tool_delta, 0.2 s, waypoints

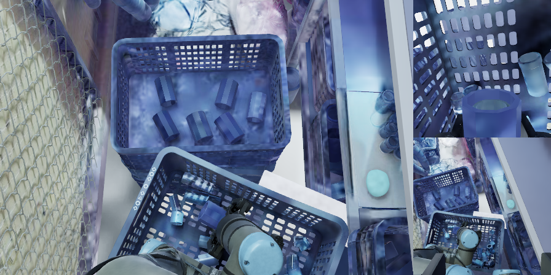R 135 378 -53, 14 89 44, 96 -2 -27, 88. L 34 1184 123, -19 94 29, -53 15 -83, 52. Camera 1205, 0 97 26, 100 0 0

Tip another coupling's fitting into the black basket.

L510506525500441509459
